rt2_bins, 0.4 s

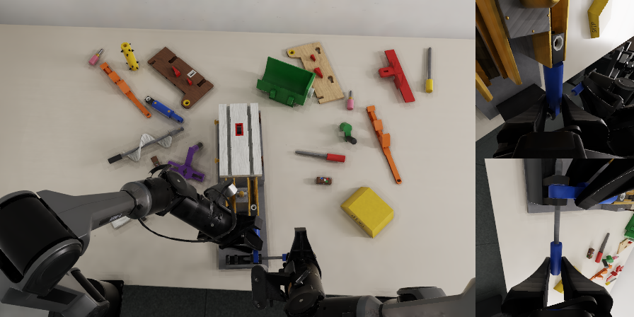R 98 -99 85, 50 -6 -86, 86 8 50, 14. L 120 -5 85, -27 -70 -66, 6 -70 71, 19. Camera -3 12 840, 38 3 -93, 5 -100 -1

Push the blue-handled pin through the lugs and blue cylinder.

0 128 129 128 129 128 128 255 131 128 127 130 126 131 167
